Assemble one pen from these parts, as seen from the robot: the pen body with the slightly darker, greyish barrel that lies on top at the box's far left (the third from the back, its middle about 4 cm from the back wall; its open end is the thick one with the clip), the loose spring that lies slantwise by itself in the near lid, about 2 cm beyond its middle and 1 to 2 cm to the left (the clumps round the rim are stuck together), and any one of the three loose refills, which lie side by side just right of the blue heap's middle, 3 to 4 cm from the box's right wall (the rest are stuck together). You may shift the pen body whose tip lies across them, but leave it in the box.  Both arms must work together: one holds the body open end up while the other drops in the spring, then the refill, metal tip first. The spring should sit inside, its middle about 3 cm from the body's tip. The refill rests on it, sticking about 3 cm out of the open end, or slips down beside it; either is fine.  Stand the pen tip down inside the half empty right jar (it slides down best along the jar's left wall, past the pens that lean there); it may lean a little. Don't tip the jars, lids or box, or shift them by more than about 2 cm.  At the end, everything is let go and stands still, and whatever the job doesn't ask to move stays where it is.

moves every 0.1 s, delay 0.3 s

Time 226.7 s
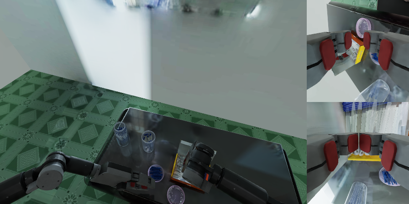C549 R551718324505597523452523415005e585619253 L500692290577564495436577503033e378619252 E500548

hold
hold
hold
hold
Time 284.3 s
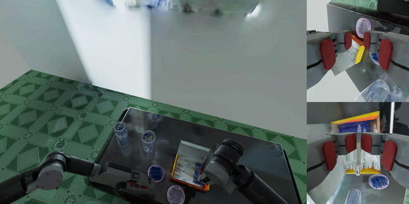C549 R568707307506599511451513414009e592623246 L500692290577564495436577503034e378619252 E500548

hold
hold
hold
hold
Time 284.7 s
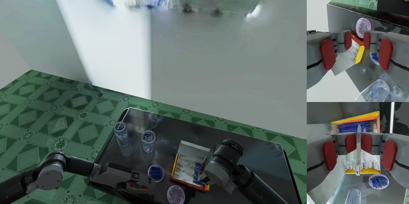C549 R568707307506599511451513414009e592623246 L500692290577564495436577503033e378619252 E500548

hold
hold
hold
hold
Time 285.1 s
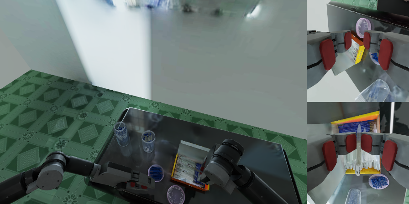C549 R568707307506599511451513414009e592623246 L500692290577564495436577503033e378619252 E500548

hold
hold
hold
hold
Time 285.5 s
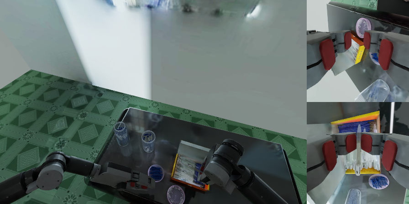C549 R568707307506599511451513414009e592623246 L500692290577564495436577503032e378619252 E500548

hold
hold
hold
hold
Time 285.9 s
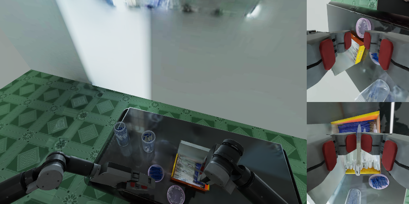C549 R568707307506599511451513414009e592623246 L500692290577564495436577503033e378619252 E500548

hold
hold
hold
hold
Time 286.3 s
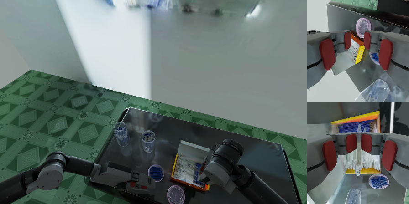C549 R568707307506599511451513414009e592623246 L500692290577564495436577503033e378619252 E500548

hold
hold
hold
hold
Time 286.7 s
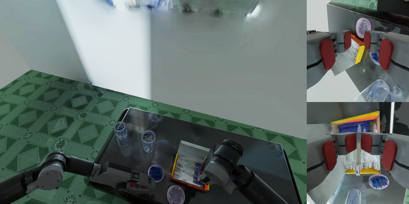C549 R568707307506599511451513414009e592623246 L500692290577564495436577503034e378619252 E500548

hold
hold
hold
hold
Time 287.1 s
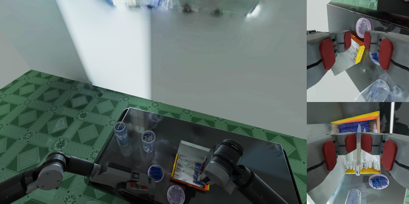C549 R568707307506599511451513414009e592623246 L500692290577564495436577503034e378619252 E500548

hold
hold
hold
hold
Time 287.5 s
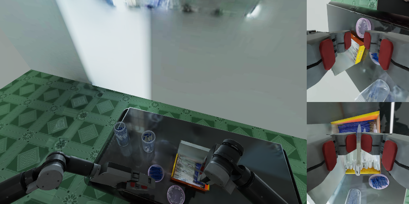C549 R568707307506599511451513414009e592623246 L500692290577564495436577503035e378619252 E500548

hold
hold
hold
hold
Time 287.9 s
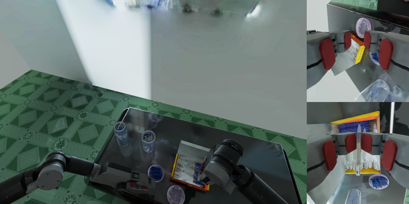C549 R568707307506599511451513414009e592623246 L500692290577564495436577503035e378619252 E500548

hold
hold
hold
R495499501501492501500 L505500500
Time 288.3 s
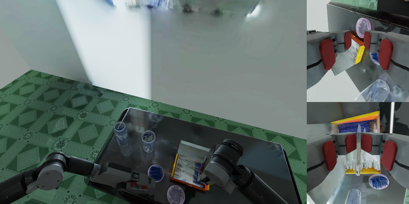C549 R568707307506599511451513414009e592623246 L500692290577564495436577503035e379619252 E500548

R490498502502484503500 L510499501501500500500
R490497502503483504500 L510499501
R490497501503483503500 L511499500
R490497500503482503500 L511499501e516506497
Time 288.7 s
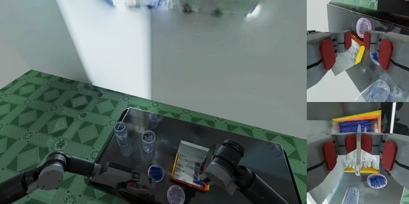C549 R567706308503599513458513410009e593623246 L501692290577564496436577504034e379619252 E500548

R490497501503482503500 L510499501e516506496
R490497501503483503500e508502494 L511499501
R490497502503483504500e507501494 L511499501
R489497501502483504500 L511499501
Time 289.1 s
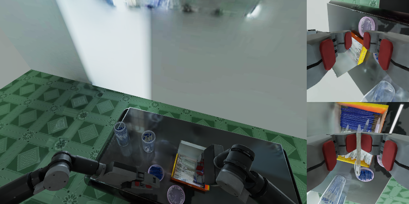C549 R561704309493598518486517402009e601624244 L506691291577564496436577504035e385621252 E500548

R491497502503483503500 L511499501
R490497502503483503500 L511499501e516504497
R490497501503483503500 L511499501e517505496
R490496502503482503500 L511498501
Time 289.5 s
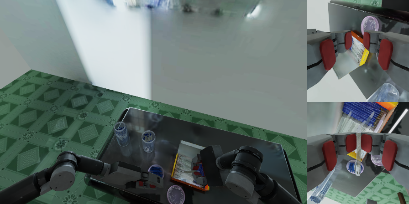C549 R556703309483597519512521403009e606624243 L510691291577564496436577504034e389622251 E500548

R491497502503482503500e509497504 L511499501
R491497503503483504500e508497504 L511499502
R489497502502483504500 L510499501
R491497502503483503500 L510499501e515502497
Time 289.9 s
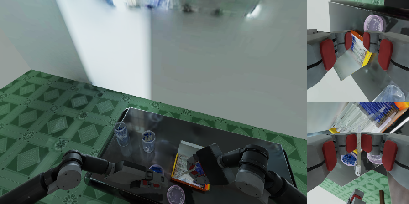C549 R552702310474595517537526411009e612623246 L515691291577564496436577504034e395623251 E500548

R491496502503484503500 L510499501e516502497
R496498502502491501500 L507499500
R496498502502492501500 L506499501
R492498501502488503500 L507499501
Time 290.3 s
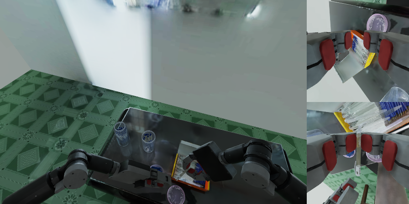C549 R546700310464593513557532424009e616621249 L519690292577564496436577504032e399623251 E500548

R494498502501489502500 L506500501
R496499502501490501500 L506500500500500501500
R494498502502490502500 L506499500e512501496
R495498501502491502500 L506499501e511501495
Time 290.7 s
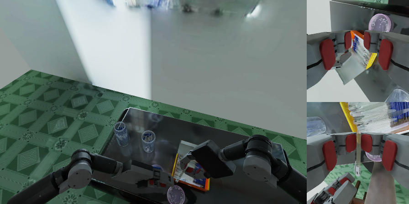C549 R544699310461591509567535434009e619618252 L521690291577564496436577504032e402623251 E500548

R496499501501493501500 L505499501
R497499502501494501500 L504500500
R496498501501493502500 L504500500
R496499501501494501500 L504500501
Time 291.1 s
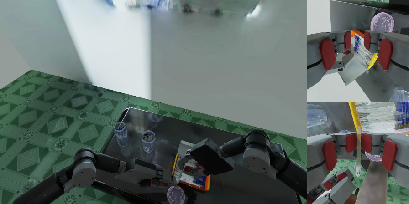C549 R542699311458590506573538444009e620616256 L524689292576564496436576504034e406623251 E500548

R497499502501495501500 L503500500
R497499501501495501500 L503500500
R498499501501495501500 L503500500
R498499501501497501500 Le506501495
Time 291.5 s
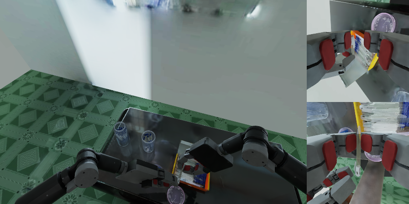C549 R540698311455589503578541452009e621614259 L525690292576565496436576504033e407623250 E500548

R498500500501497500500 L502500500e507501495
R498500500501496500500 L502500501
R498499501500497501500 L502500501
R498500501500497501500 L502500501
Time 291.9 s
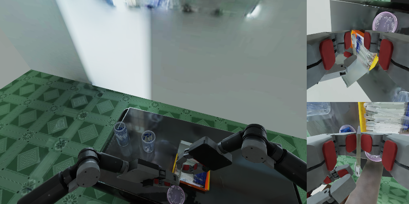C548 R537699315454589502580542457009e618614263 L524690295576564496436576504034e406624253 E500548

R498500501501496501500 L502500500
R498499500501496500500 L502500500
R498499500500497500500 L502500500
R497499501501497501500 L502500500
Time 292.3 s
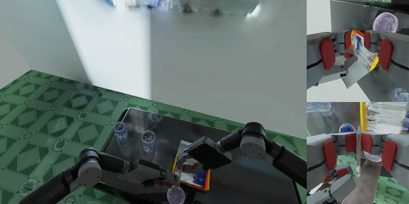C548 R536699315453588500582543462009e618613265 L525690295576565495436576504034e407624253 E500548

R497499501501496501500 L502500501
R498500500500496501500 L502500500
hold
hold
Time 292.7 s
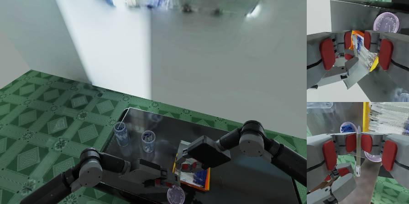C548 R535698315453588498583544467009e618612266 L525690295576565495436576504035e408624253 E500548

Le503501496
Le503501496
hold
hold
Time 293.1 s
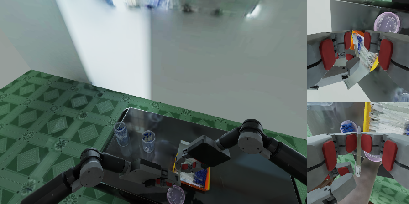C548 R534698315452588497584545468009e617612267 L526690295576565496436576505035e408624253 E500548

hold
hold
hold
L502501503498498500500
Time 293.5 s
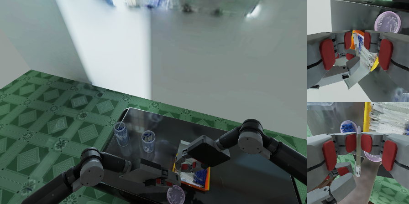C548 R534698315452588497584545468009e617612267 L526690295576564496436576504035e409624253 E500548

L504501506496496500500
L504500506495496500500
L504500506495497500500
L503500504497498500500
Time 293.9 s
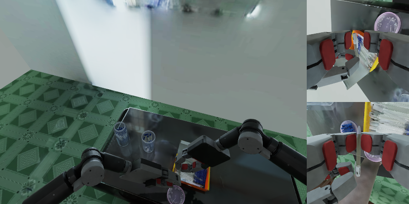C548 R534698315452588497584545469009e617612267 L527690296576565496435576500035e410624253 E500548

L503501501
L503503500
L503503500
L503503499
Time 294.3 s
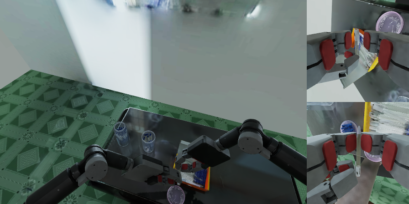C548 R534698315452588497584545469009e617612267 L528690297576564495435576495035e412623255 E500548

L503503499e497499506
L502502500e496499506
L501502500
L502502500500500500495
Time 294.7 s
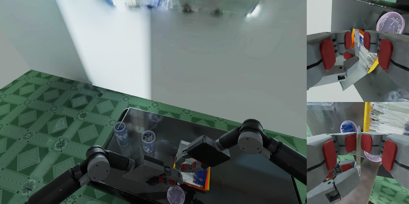C548 R534698315452588497584545469009e617612267 L530691298577564496436577495034e413623255 E500548

L502502500500500500495
L502502500
L502501500
L502501500
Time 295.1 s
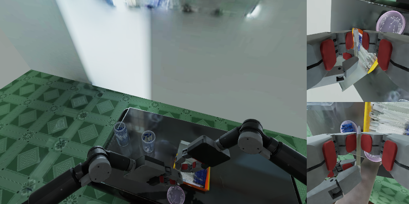C548 R534698315452588497584545469009e617612267 L530693297576565495435576495027e412622256 E500548

L502502500
L502502500
hold
L501501500
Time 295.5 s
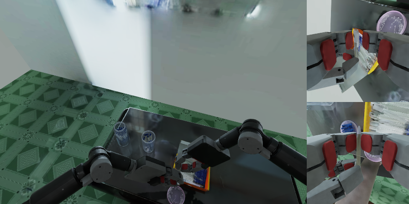C548 R534698315452588497584545469009e617612267 L531693297576565495435576495026e413622256 E500548

L502502500
L502502500
Le498499504
Le497499504
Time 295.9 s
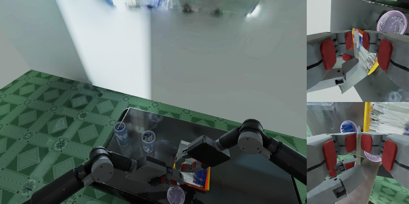C548 R534698315452588497584545469009e617612267 L531694297576565495435576495027e413622256 E500548

hold
hold
hold
hold
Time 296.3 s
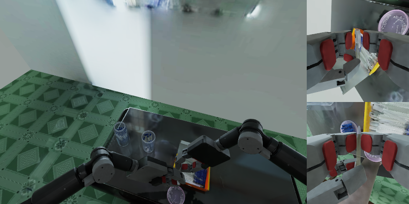C548 R534698315452588497584545469009e617612267 L532694297577564495436576495027e413622257 E500548

hold
hold
hold
hold
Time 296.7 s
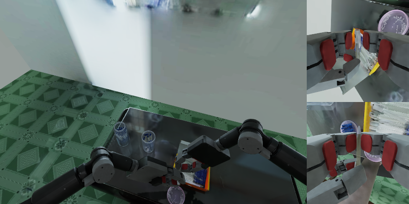C548 R534698315452588497584545469009e617612267 L532694297577564495436576495028e413622257 E500548

hold
hold
L500500501500500500494
L500500502
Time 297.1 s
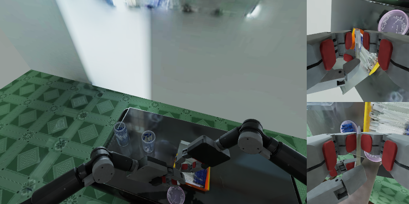C548 R534698315452588497584545469009e617612267 L532694297577564495436576495030e413622257 E500548

hold
L500500501500500500496
L500500500500500500495
hold
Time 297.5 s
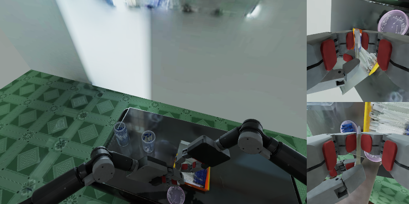C548 R534698315452588497584545469009e617612267 L532694297576564495435576495024e413622258 E500548

hold
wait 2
L500500500500500500495
L500500500500500500495
hold
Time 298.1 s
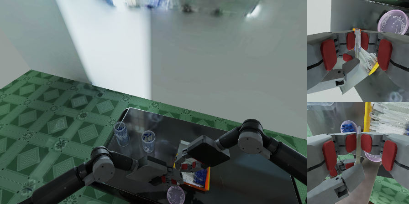C548 R534698315452588497584545468009e617612267 L532694298576564495435576495019e413622258 E500548

hold
hold
hold
hold
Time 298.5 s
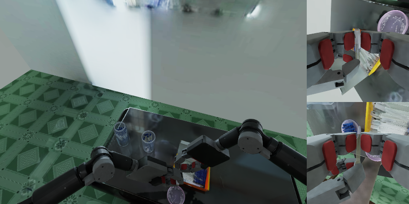C548 R533698314451587497583545468009e617612267 L532694297576565495435576495014e413622258 E500548

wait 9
R500500501500500500514
R500500501500500500514
hold
hold
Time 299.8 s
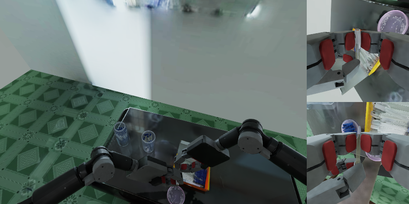C548 R534698315452587497583545468019e617612267 L532694297576565495435576495014e413622258 E500548

hold
hold
hold
hold
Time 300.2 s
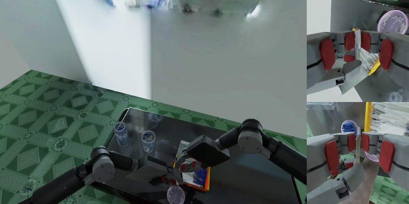C548 R534698315452588497584545468020e617612268 L532694297576565495435576495014e413622258 E500548

hold
hold
R500500500500500500510
R500500500500500500511
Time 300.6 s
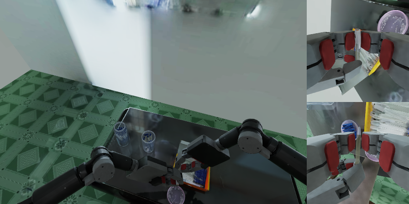C548 R534698315452588497584545468020e617612268 L532694297576565495435576495014e413622258 E500548

hold
hold
hold
hold
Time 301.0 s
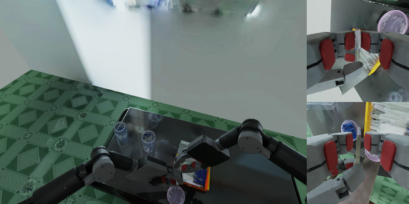C548 R534698315452588497584545468032e617612268 L532694297576565495435576495014e413622258 E500548

hold
hold
hold
hold
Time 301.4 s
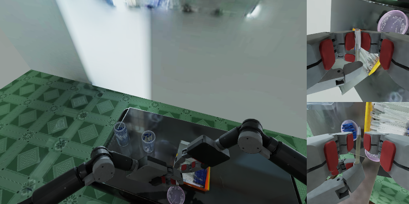C548 R534698315452588497584545468032e617612268 L532694297576565495435576495014e413622258 E500548

hold
R500500500500500500505
hold
hold
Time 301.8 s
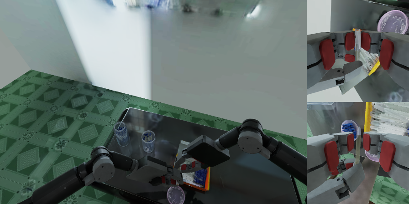C548 R534698315452588497584545468029e617612268 L532694297576565495435576495014e413622258 E500548

hold
hold
hold
hold
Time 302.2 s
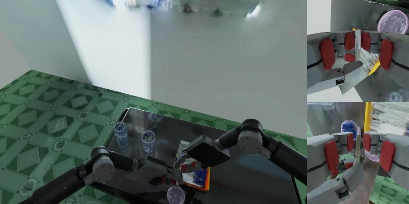C548 R534698315452588497584545468032e617612268 L532694297576565495435576495014e413622258 E500548

hold
R500500500500500500505
hold
hold
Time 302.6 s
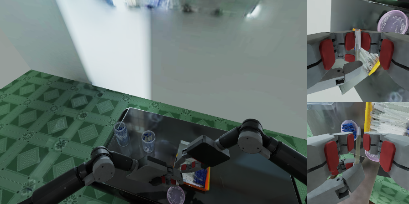C548 R534698315452588497584545468032e617612268 L532694297576565495435576495014e413622258 E500548

hold
R500501500500500500505
hold
hold
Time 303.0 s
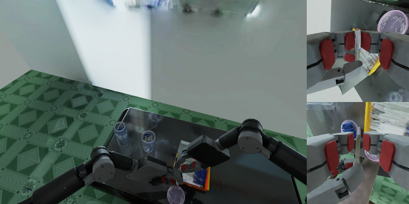C548 R534698315452588497584545468029e617612268 L532694297576565495435576495014e413622258 E500548

hold
hold
hold
hold
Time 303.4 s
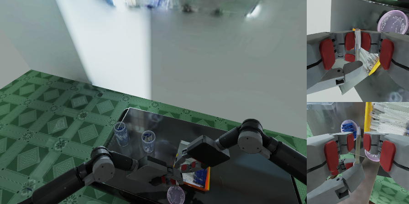C548 R534698315452588497584545468031e617612268 L532694297576565495435576495014e413622258 E500548

hold
R500500500500500500505
hold
hold
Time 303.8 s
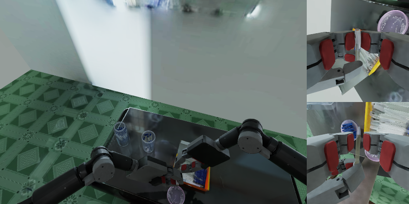C548 R534698315452588497584545468032e617612268 L532694297576565495435576495014e413622258 E500548

hold
hold
hold
hold
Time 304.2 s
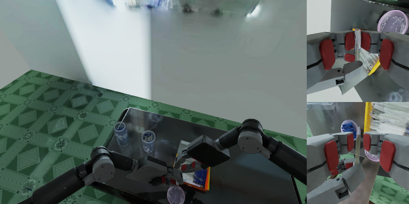C548 R534698315452588497584545468030e617612268 L532694297576565495435576495014e413622258 E500548

hold
hold
hold
hold
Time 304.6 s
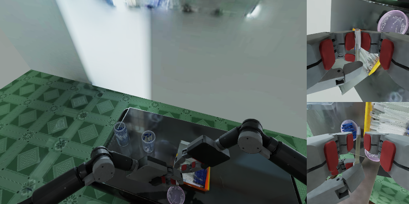C548 R534698315452588497584545468032e617612268 L532694297576565495435576495014e413622258 E500548

R503495500
R505489500
R507488502
R507488501
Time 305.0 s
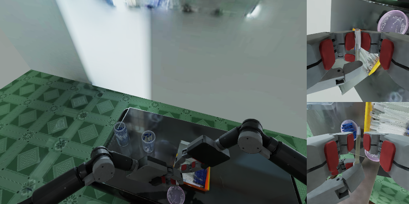C548 R534698315452588497584545469030e618612268 L532694297576565495435576495014e413622258 E500548

R507488501
R509494498498504498500 L496499500495498499500
R511499495496508496500 L492498500490495498500
R511500495496508496500 L491498501490494498500
